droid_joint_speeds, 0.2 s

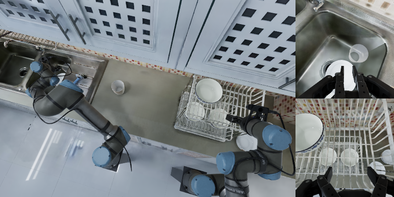R joints -73 -55 -111 -78 84 14, 374 -364 428, 47 0 -88, 1 -100 0, 87. L joints -26 -144 -69 -35 75 29, 555 989 7, 41 20 -89, 52 -85 5, 24. Camera 62 36 1261, 33 9 -94, 26 -97 0

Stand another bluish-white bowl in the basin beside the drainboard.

[0.00, 0.00, 0.00, 0.00, 0.00, 0.00, 0.00, 0.07, 0.48, -0.47, -0.05, 0.33, -0.46, 0.72]
